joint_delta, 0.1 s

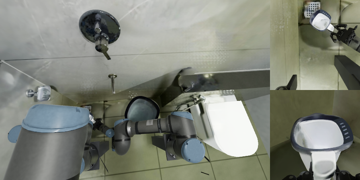R joints -1 -210 -47 40 62 20, 266 404 125, 48 70 -53, 82 -57 0, 33. L joints -7 -75 -161 -34 90 83, 157 494 600, 0 0 -100, 1 -100 0, 87. Camera 121 26 1457, 34 -9 -94, -9 -99 6

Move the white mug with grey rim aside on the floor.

R504538427534497503467 L500500500500500500501
